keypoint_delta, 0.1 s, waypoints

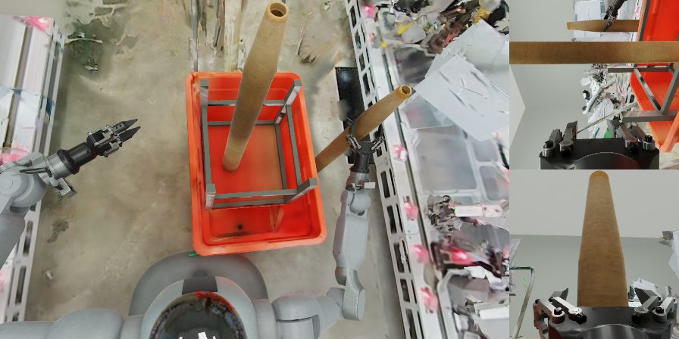R 556 900 487, 2 -47 89, 100 0 -2, 96. L -191 787 352, 80 0 60, 0 100 0, 43. Camera 1533, 16 94 29, 99 -17 0

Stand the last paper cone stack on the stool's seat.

R500501509496500499505501499 L500500501499505499499496499
